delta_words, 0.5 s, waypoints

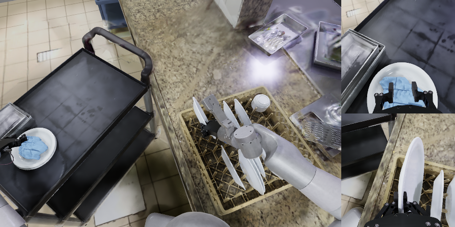R 133 776 382, -37 72 59, 80 -7 59, 7. L -647 853 360, 0 67 74, 100 0 0, 34. Camera 1041, 0 87 49, 100 0 0

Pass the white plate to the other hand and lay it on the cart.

R left 58 up 51 away 20 tipaway 24 ccw 13 tipright 16 close 7 L right 0 tipaway 0 open 1
